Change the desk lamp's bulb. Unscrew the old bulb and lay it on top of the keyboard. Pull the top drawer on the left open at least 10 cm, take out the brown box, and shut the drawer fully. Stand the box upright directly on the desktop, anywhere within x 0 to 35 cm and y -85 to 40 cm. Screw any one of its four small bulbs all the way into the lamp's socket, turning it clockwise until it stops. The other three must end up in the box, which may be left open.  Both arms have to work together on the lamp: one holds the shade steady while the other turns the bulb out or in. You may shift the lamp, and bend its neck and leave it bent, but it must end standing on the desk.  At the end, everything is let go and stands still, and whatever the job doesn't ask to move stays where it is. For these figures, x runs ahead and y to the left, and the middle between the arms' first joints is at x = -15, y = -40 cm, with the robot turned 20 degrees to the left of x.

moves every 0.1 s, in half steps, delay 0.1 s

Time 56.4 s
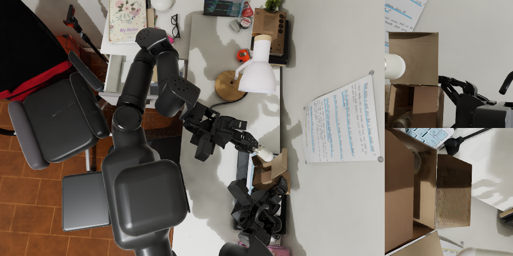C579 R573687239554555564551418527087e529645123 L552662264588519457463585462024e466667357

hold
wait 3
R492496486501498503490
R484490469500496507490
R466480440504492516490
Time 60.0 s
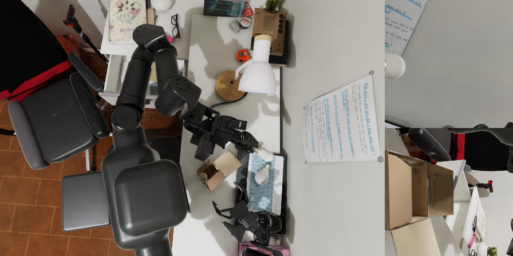C579 R527703229440531574578502563104e524659117 L552662265588519457463585462024e463664358

R546374478519516504487 L482504468493524496490e449498511
R564390471523524509472 L466520444486542496490
R572400469528530512478 L455524424480560495490
R569418471523528512474 L458532430480558498490
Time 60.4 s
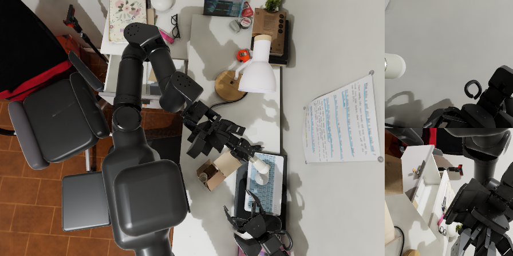C579 R537678225449516584585499552082e516656111 L546661254575509435459584465024e455665359

R559432475520522510484 L467528443482548499490
R541452483515516507487 L478518459488534500490
R528468489510512503493 L488514474493522500490
R513484494503504502500 L496506488496510500490
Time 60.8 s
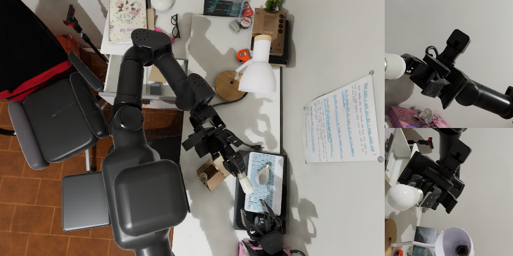C579 R547666220461501592592500539059e511656108 L539664243551500414451582471024e455671358

R505492496 L500506496
R501498498 L499502497
hold
hold
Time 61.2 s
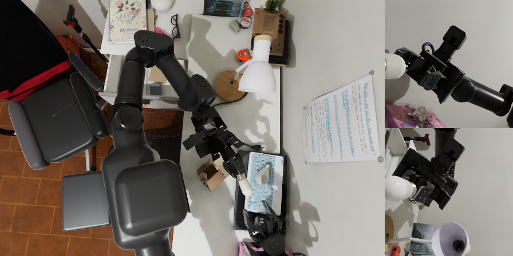C579 R548665220462501592592500538056e511656108 L539665242549499413450582471024e456673358

hold
R493502519
R483506539
R475508550502498501494
R473508552502498501494
R477508542500498500489
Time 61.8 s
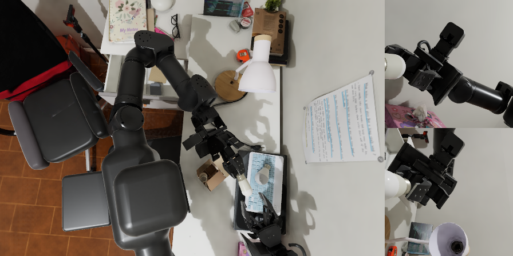C579 R546665228463500593593499537053e514656110 L539665242549499413450581471024e456673358

R479506534500498500492
R489504519499500502460
R494502506499500502460
R500502500500500500467
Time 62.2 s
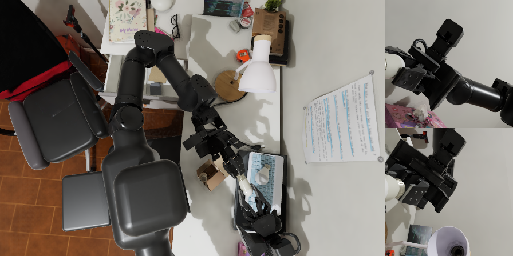C579 R543666233462500592592499538033e518655112 L539665242549499413450581471024e456673358

R500502500500500500467
R500502500500500500467
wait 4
L498500499500500500521
L500500500500500500521
L500500500500500500517
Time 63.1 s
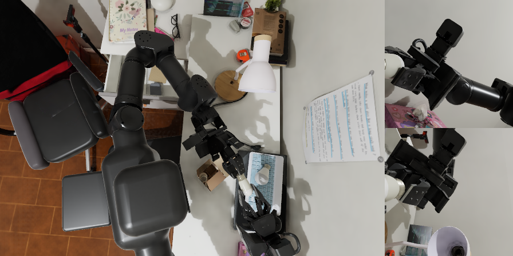C579 R543666233462500592592499538033e518655112 L538665242548499413450582471032e456673358

L503500502500500500505
hold
hold
hold
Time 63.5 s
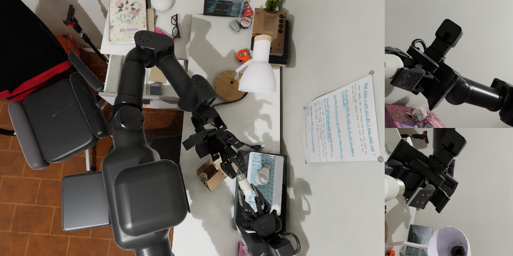C579 R543666233462500592592499538033e518655112 L539665242548499412450582471043e455672358

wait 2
L495500520
L491500539
L486504578
L478504606500496500500
L473516619497484505500
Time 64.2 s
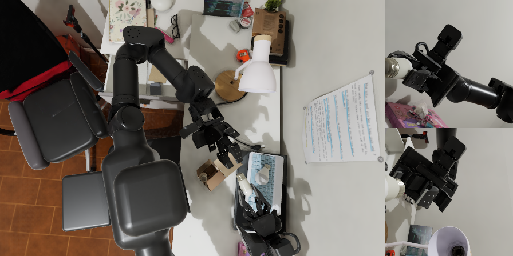C579 R543666233462500592592499538033e518655112 L535665253548498412450582471043e444666359

L461528619491478511500
L448546609484470516492
L444558604480462518492
L435564596479462520488
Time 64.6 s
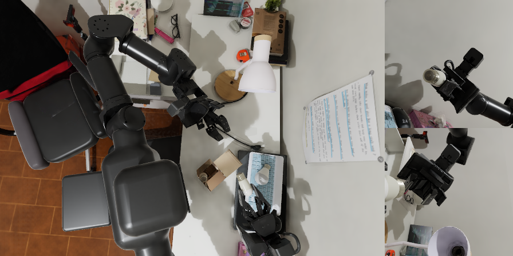C579 R543666233462500592592499538033e518655112 L527670278563494423452575455039e421650355

L435562596479460520492
L433566595476456521489
L430568593475452522493
L421572581470448526490
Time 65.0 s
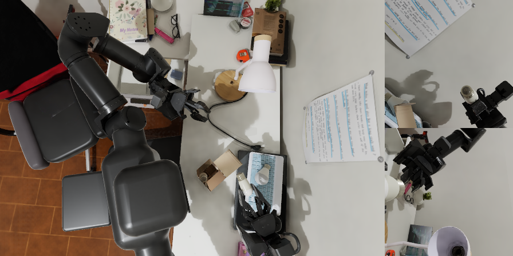C579 R543666233462500592592499538033e518655112 L513682298584493447461560430026e407637346

L413574571467444527493e454476456
L404576554466438529491e454484456
L400576545465434528493
L397578531462434528492
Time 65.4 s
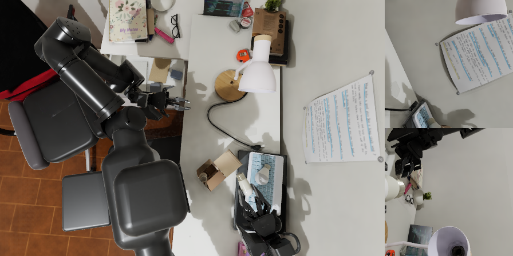C579 R543666233462500592592499538033e518655112 L495697312599502488488536408016e399632338

L396580526463432531495
L397582520462432533495
L401582517461432530500e470530484
L414594518462432528500e467554489
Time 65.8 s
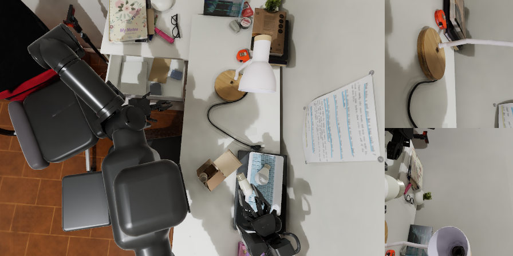C579 R543666233462500592592499538033e518655112 L474714318591526533531512406006e395635335

L427604517462432528500
L450610510464438525500
L464612509468442523500
L482582517476458516500e474562477
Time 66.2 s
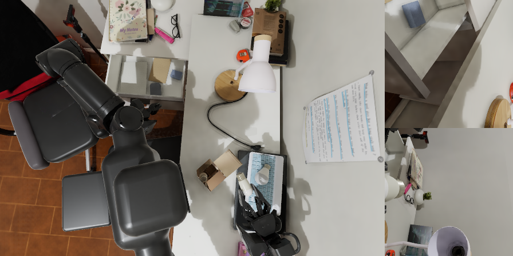C579 R543666233462500592592499538033e518655112 L460736323558555560571501430004e390649334

L494554529485472510500e480528479
L500522542493486503500
L507502546
L505498566
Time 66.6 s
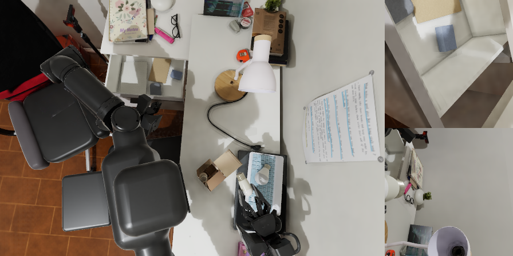C579 R543666233462500592592499538033e518655112 L458746329544564563582499443004e388655333

L507498586
L507496597e515452509
L507496597e508452498
L506494602
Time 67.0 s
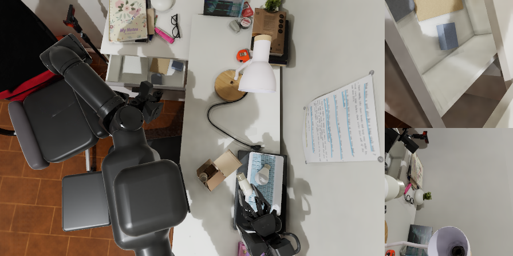C579 R543666233462500592592499538033e518655112 L460747345544565562582498443003e393647337

L506494602
L506492602
L507492600
L506492595e496486491
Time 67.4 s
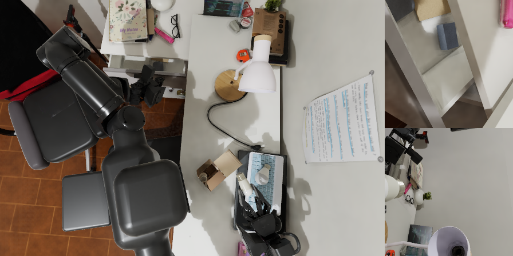C579 R543666233462500592592499538033e518655112 L461747364544565562582498443003e395640338

L504492586e492494490
L504492568
L503492553
L501494540
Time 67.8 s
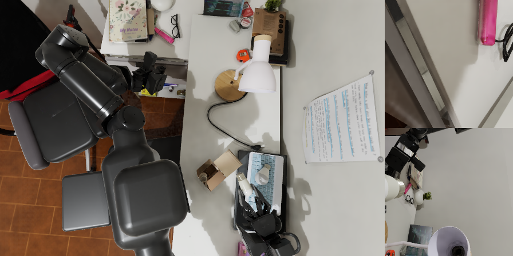C579 R543666233462500592592499538033e518655112 L462747379544565562582499443003e395638337

L502494536
L500496523
L499496513
L500496504
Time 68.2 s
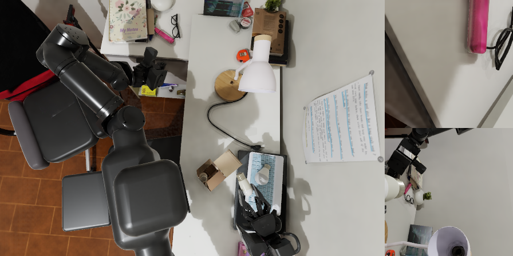C579 R543666233462500592592499538033e518655112 L463746383544564563582499443003e395638337

L500496504
L500496504
L500498504
L500498504
L500498504
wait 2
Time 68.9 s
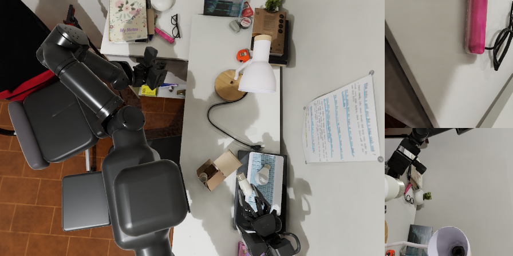C579 R543666233462500592592499538033e518655112 L463746384544564563582499443003e395638337

L498500503
L500500504
L499500506
L500500504
L501500503
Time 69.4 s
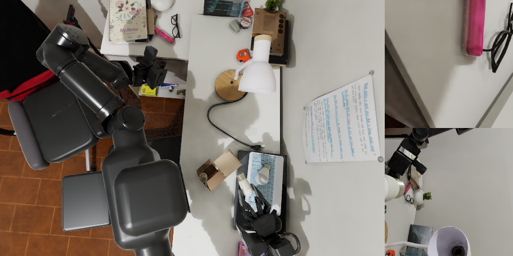C579 R543666233462500592592499538033e518655112 L463746385544564563582499443003e395638337

L501502503
L500502504
L501502505
L501502505
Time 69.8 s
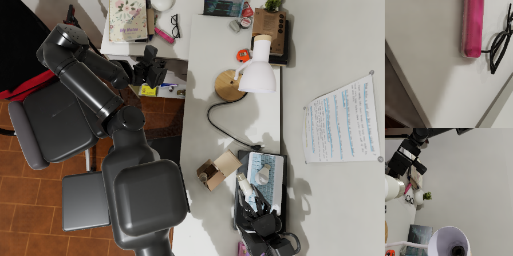C579 R543666233462500592592499538033e518655112 L463746386544564563582499443003e396638337

L500500500
hold
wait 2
L497488486
L495474474
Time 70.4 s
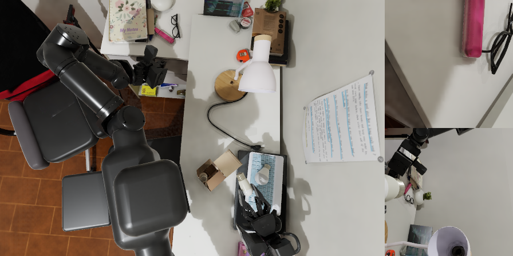C579 R543666233462500592592499538033e518655112 L462745386544564563582500443003e395637336

L498448445502504501500
L502426424505510503500
L527410444519526511511
L551398473533542520511
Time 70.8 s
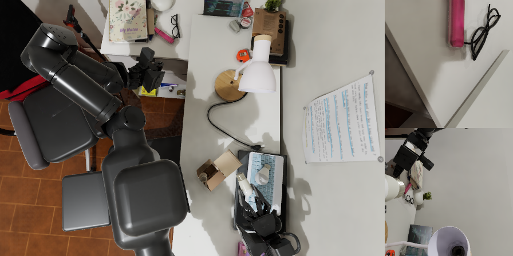C579 R543666233462500592592499538033e518655112 L462732377546560565579505439005e393627329

L565392493541548520519e510434452
L565394497543550521514e509442450
R503494514503502488490 L567392498543550521519
R508490526504504474490 L569394495545550522513
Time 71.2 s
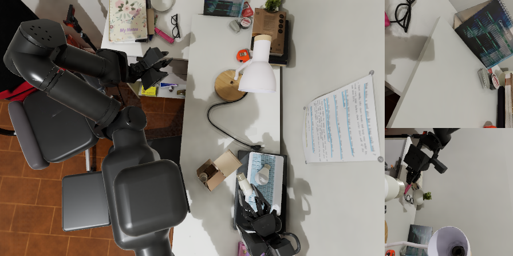C579 R544666234463501593593496537033e519655113 L476706376562547563548541422028e396612317

R514478550509508450490 L571398487545550522517
R521468569513512428490 L572400481544550524512
R518462579514510422490 L573402472544550524515e509468447
R520462580514510419490 L573404467545550522510e499480451
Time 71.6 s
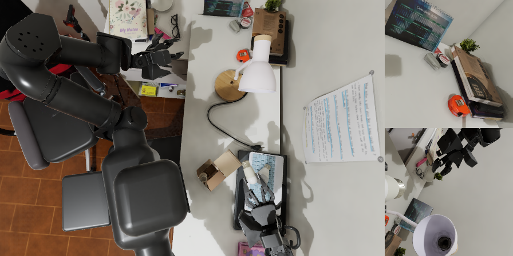C579 R547662245472508596586458529033e525653118 L489686374575539553516568428045e401602309

R515468579515510418490 L575404461544546520512
R514470578515512418490 L573408456543546521508
R506476576515512418490 L576414448541546520510e495496474
R501480575515510418490 L576416448541544520507e483510490
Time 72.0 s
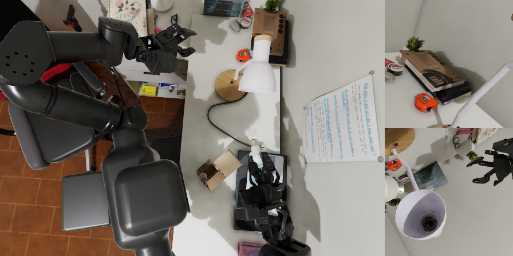C579 R553657263490510599541410513033e534648128 L507665364586537535479588458060e402598300

R492488572512510418490 L576412443542544519510
R490494571512510418490 L576412443542544519507
R483496571514510419490e531496549 L575416445540544519509e502506532
R484502570512510421490e535502558 L574418447540544519506e504512551
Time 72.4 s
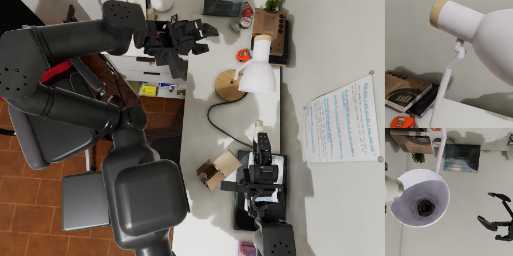C579 R554655278505502600480402503033e540644137 L522647352589542518458590496071e403597300

R480504560511506435490 L565422455535538512507
R484508553510506445490 L553436462531530511505
R490510536507506462490 L535462477520520510505
R488512523502502478490 L525476485512512507500e515502525
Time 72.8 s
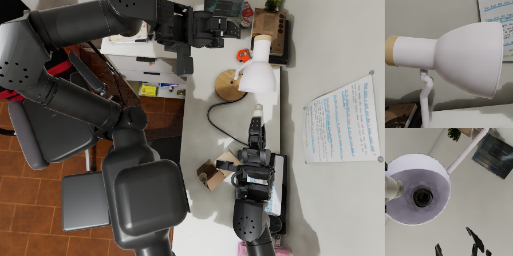C579 R552654288509491599444417498033e545644147 L532634344588546508454585524078e406598307

R494508510499500490490 L512494496504506505500e505506519
R498504503
L499508502
L499508502
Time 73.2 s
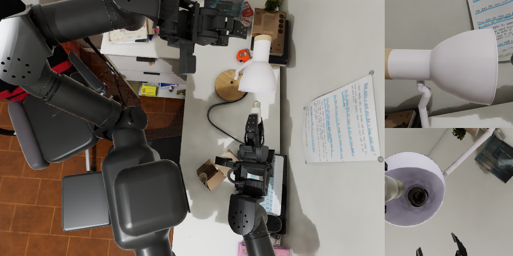C579 R551655290509490599438421498033e546644150 L535631343588547506453584529079e407598309

L499508502
L499506502
L499506502
hold
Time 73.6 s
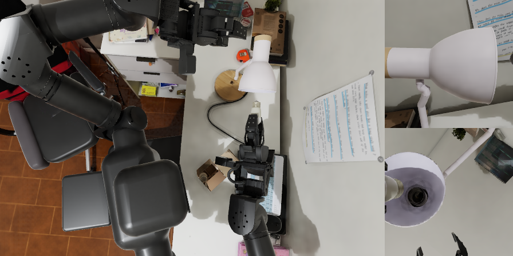C579 R551655290509491599438421498033e546644150 L534632343588548505453583529079e407598310

hold
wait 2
L518508501
L535516505503500499500
R502502520508500498490 L567530505503500499491
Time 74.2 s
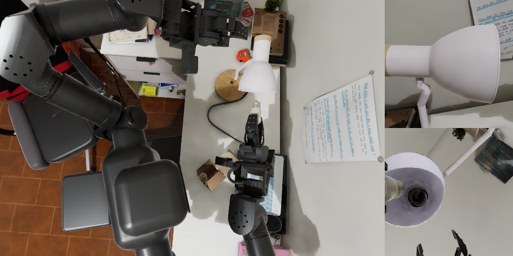C579 R551655290509491599438421498033e546645151 L537634344588548506452583528079e410597311

R502502539515500498490 L590542505502500501491
R503508572526498499490 L585544502502502501486
R505508596535496500490 L572536501500502500491e562502544
R504504594522498502490 L551526500500500500491e543506537
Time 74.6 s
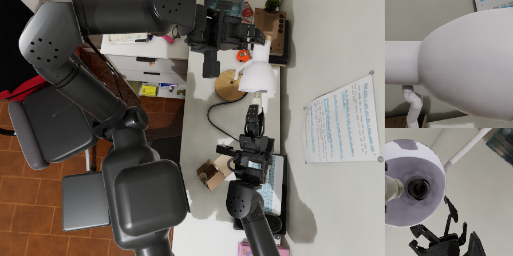C579 R552654303507472596436425483033e550650164 L554643346587548507452583529065e424594318

R507494581511500502490 L536516498500500500495
R506482555 L518504497501502498460
R506486536 L507498500501500498460
R504494516 L500500500500500500460
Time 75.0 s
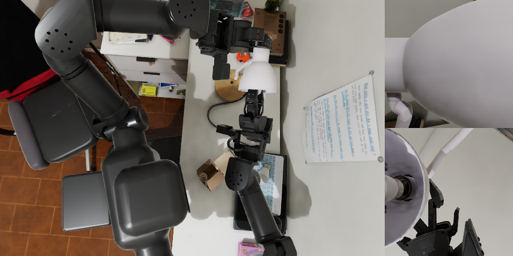C579 R553653315507468594436426480033e551655178 L559645345588548507453583530050e429595322

R501496505 L500500500500500500460
L500500500500500500460
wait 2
R501498503
R500498507
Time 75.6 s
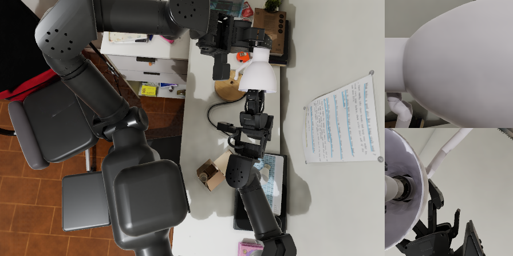C579 R553653316507468594436426480033e551655180 L559645345588548507453583530050e429594322

R499496509
R500496507
R500498507
R502498508
